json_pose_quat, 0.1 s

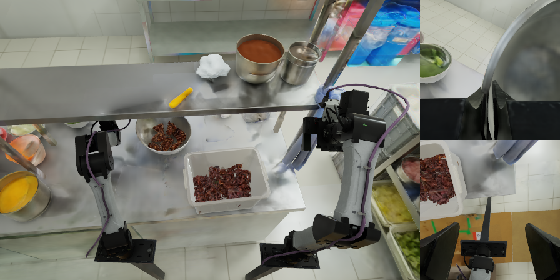R 277 -339 450, 51 1 -86, 0 -100 -2, 87. L 605 507 256, 86 51 0, 49 -83 26, 4. Camera -162 16 1117, 56 -1 -83, 2 -100 3
{"right": {"position": [0.277, -0.339, 0.450], "rotation": [0.008, -0.964, 0.000, -0.265], "gripper": 0.087}, "left": {"position": [0.605, 0.507, 0.256], "rotation": [0.098, -0.651, -0.274, -0.701], "gripper": 0.004}}

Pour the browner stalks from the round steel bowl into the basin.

{"right": {"position": [0.277, -0.339, 0.451]}, "left": {"position": [0.590, 0.530, 0.229], "rotation": [0.050, -0.701, -0.317, -0.636], "gripper": 0.000}}
